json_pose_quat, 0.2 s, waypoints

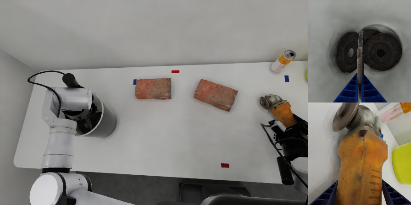R 354 -262 48, 83 -15 -54, 36 -60 72, 66. L 328 635 188, 6 34 -94, 42 -86 -29, 6. Camera 152 197 924, 31 16 -94, 4 -99 -16
{"right": {"position": [0.354, -0.262, 0.048], "rotation": [0.269, 0.801, 0.358, 0.397], "gripper": 0.066}, "left": {"position": [0.328, 0.635, 0.188], "rotation": [0.164, -0.963, -0.205, -0.068], "gripper": 0.006}}

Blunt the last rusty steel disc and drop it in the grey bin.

{"right": {"position": [0.354, -0.264, 0.050], "rotation": [0.273, 0.800, 0.355, 0.399], "gripper": 0.023}, "left": {"position": [0.329, 0.637, 0.172], "rotation": [0.158, -0.963, -0.210, -0.067], "gripper": 0.038}}
